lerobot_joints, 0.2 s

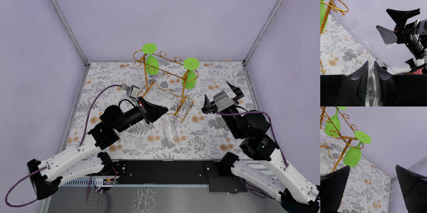R joints 45 32 49 -9 22 -39, 226 -192 391, 91 40 13, 25 -76 59, 90. L joints -52 48 44 11 8 -42, 167 11 345, 50 -86 12, -70 -33 63, 10. Camera -169 19 940, 50 1 -86, 1 -100 -1
{"right_j1.pos": 45.4, "right_j2.pos": 32.3, "right_j3.pos": 49.2, "right_j4.pos": -9.1, "right_j5.pos": 21.7, "right_j6.pos": -39.4, "right_grip.pos": 99, "left_j1.pos": -52.3, "left_j2.pos": 48.0, "left_j3.pos": 44.1, "left_j4.pos": 11.1, "left_j5.pos": 7.7, "left_j6.pos": -41.5, "left_grip.pos": 11}

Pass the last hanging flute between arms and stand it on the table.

{"right_j1.pos": 55.0, "right_j2.pos": 35.4, "right_j3.pos": 55.5, "right_j4.pos": -9.1, "right_j5.pos": 26.3, "right_j6.pos": -49.2, "right_grip.pos": 100, "left_j1.pos": -50.5, "left_j2.pos": 49.6, "left_j3.pos": 49.5, "left_j4.pos": 3.7, "left_j5.pos": 12.1, "left_j6.pos": -51.1, "left_grip.pos": 0}
